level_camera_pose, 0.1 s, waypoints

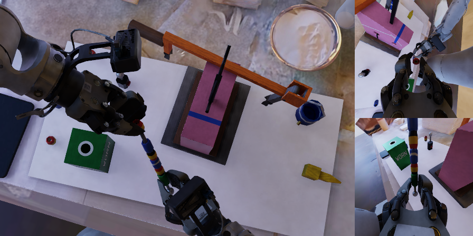R -24 791 37, -68 30 67, 73 19 66, 17. L -66 648 119, 74 59 -32, 6 -53 -85, 17. Camera 864, 0 98 20, 100 0 0
R494698259432530567573519566017 L483662280574559468506447415017

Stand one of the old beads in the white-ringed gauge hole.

R494698259432531567573519565000 L479658285575559470506448415000
